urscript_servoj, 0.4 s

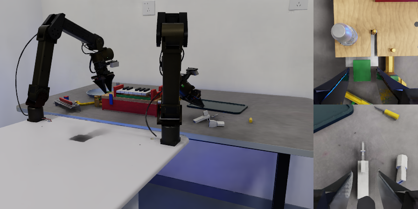R joints 22 66 32 -32 42 57, 257 -328 75, 50 -51 -70, -71 -70 1, 34. L joints -13 106 81 -60 16 77, 339 174 79, -1 -29 -96, -100 2 0, 37. Camera -817 -631 371, 88 40 -26, 41 -91 -1
servoj([0.3898, 1.1456, 0.5558, -0.5549, 0.7312, 0.9991]) # right
rq_move(154) # right
servoj([-0.2314, 1.8458, 1.4186, -1.0474, 0.2759, 1.3370]) # left
rq_move(145) # left

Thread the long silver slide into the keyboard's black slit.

servoj([0.2911, 1.2450, 0.4791, -0.2927, 0.6800, 0.8776]) # right
rq_move(155) # right
servoj([-0.2245, 1.8338, 1.4932, -1.1275, 0.2598, 1.3364]) # left
rq_move(141) # left
